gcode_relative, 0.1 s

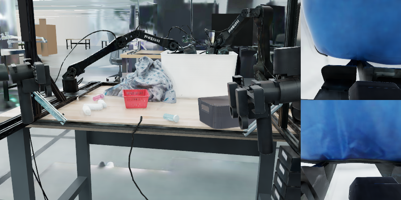R 219 -268 39, 2 7 -100, 100 -4 1, 80. L 218 -76 35, 38 -20 -90, -92 4 -40, 0. Camera -1329 -149 316, 96 15 -22, 16 -99 0

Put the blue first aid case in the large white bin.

T1 G91 G1 X0.0 Y-0.3 Z-5.1 A-0.3 B0.1 C-0.1 S79.8
T2 G91 G1 X0.0 Y0.1 Z-4.6 A0.0 B0.2 C0.0 S0.0
